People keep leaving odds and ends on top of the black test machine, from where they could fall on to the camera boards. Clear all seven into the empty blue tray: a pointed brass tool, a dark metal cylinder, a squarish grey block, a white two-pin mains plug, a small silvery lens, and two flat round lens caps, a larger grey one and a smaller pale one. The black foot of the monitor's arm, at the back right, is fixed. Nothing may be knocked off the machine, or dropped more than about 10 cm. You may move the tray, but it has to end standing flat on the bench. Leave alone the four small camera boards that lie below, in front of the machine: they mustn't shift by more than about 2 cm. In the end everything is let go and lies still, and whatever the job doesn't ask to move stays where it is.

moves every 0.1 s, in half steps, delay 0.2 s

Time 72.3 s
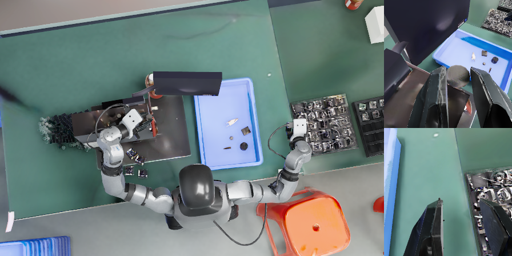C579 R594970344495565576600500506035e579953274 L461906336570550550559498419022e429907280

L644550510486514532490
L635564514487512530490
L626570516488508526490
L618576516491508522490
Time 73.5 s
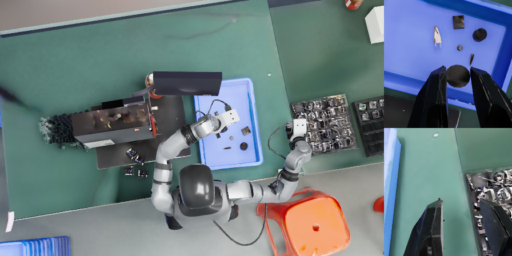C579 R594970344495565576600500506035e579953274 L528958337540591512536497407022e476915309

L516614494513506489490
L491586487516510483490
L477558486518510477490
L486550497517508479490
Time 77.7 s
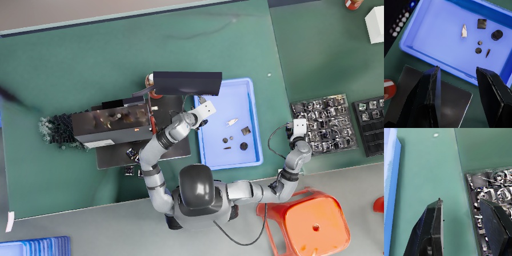C579 R594970344495565576600500506035e579953274 L503931342544584532553504415034e457902302

L371420473515478479500
L363426480515474479500
L356442482516472477500
L349454487516472477500
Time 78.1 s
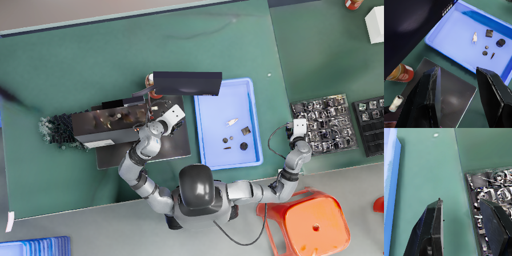C579 R594970344495565576600500506035e579953274 L480912337551572548564505424034e441899288

L338476496516470477500
L339490505516470477500
L349506520515472479500
L366512528514478483500
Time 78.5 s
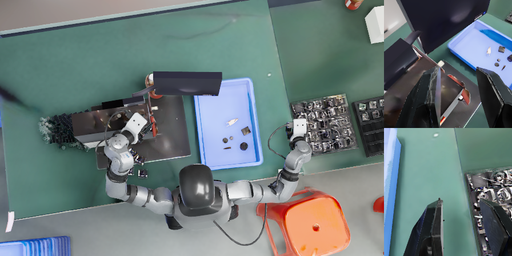C579 R594970344495565576600500506035e579953274 L454902333552555565577503436034e430903275

L403516528509484488500
L430516525506488491500
L466514514501494496500
L486512509
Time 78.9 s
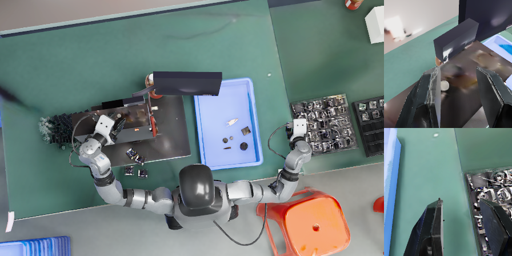C579 R594970344495565576600500506035e579953274 L432903337547543577585500447034e426908271

L499508506
L499510504
L501510504
L503510505
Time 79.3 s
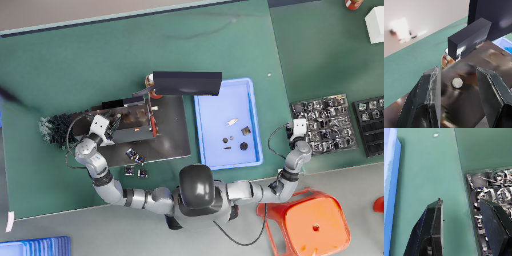C579 R594970344495565576600500506035e579953274 L429903338546541579586500449034e426909271

L501510502
L501506502
hold
hold
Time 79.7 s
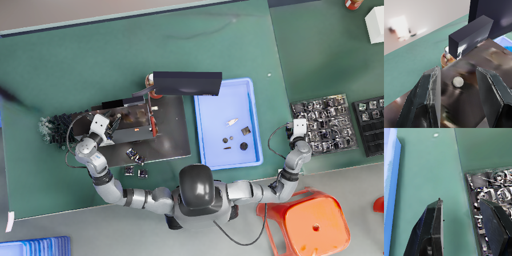C579 R594970344495565576600500506035e579953274 L429904338546542578586500449034e426909272

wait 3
L505512505498506500500
L510524511498510500500
L512536511498512501500
L511540507499512504500
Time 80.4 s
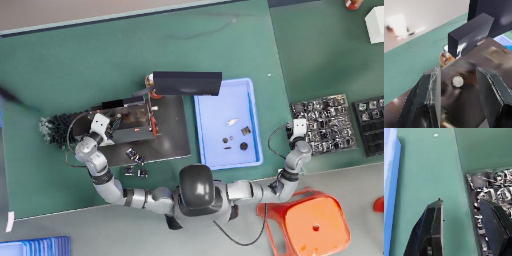C579 R594970344495565576600500506035e579953274 L429906339548543576585498448034e426909272

L505534503499506506500
L504524501499504506500
L502510499
L500506498
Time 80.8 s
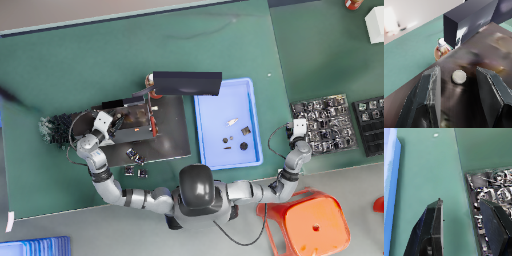C579 R594970344495565576600500506035e579953274 L431913340551546572582498443034e425912272

L499506498498500500466
L498506500498500500466
L496504499498498500480
L496506499498498500488
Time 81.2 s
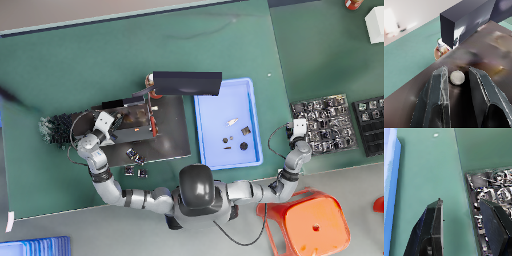C579 R594970344495565576600500506035e579953274 L431913340552546572582499442016e425912272

L496506499498498500488
L496504499498498500488
L496504499
L498504500
L498504500
L498504500
L498504500
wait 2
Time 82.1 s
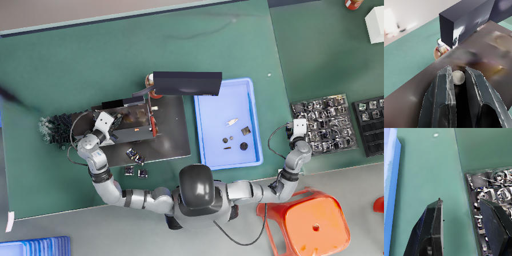C579 R594970344495565576600500506035e579953274 L431913340552546572582499442012e425912272

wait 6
L498488500500496498490
L498472501503494497490
L498446501505490497490
L501422502511490496490
L534430486508498502490
L567452469502506509490
